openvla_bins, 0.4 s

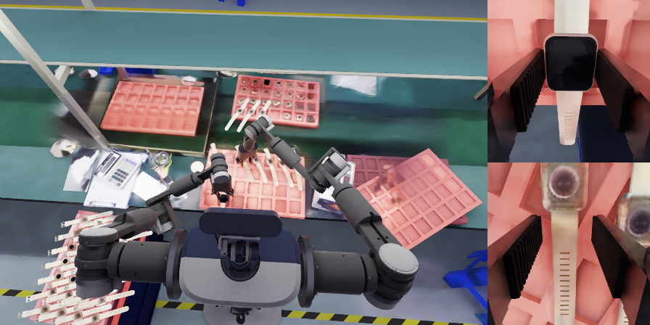R 10 0 1397, -5 35 93, 93 -31 17, 38. L -96 170 1311, 0 55 84, 100 8 -6, 36. Camera 1280, 0 -48 -88

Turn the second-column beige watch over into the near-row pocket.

128 129 132 128 128 128 133 128 130 130 128 128 128 105
